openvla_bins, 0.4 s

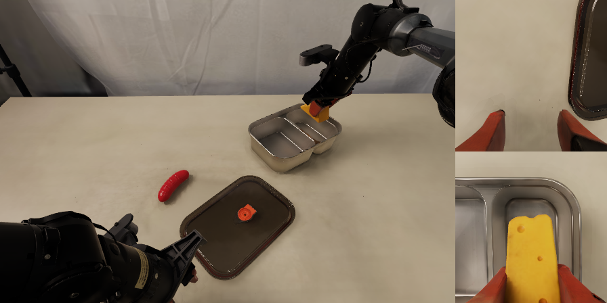R 226 -109 625, -13 50 86, 85 -39 36, 33. L -76 209 396, 27 53 80, 69 -69 22, 39. Camera 476, -1 -71 -71

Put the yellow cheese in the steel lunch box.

129 155 156 126 128 127 54 128 128 128 128 128 128 94
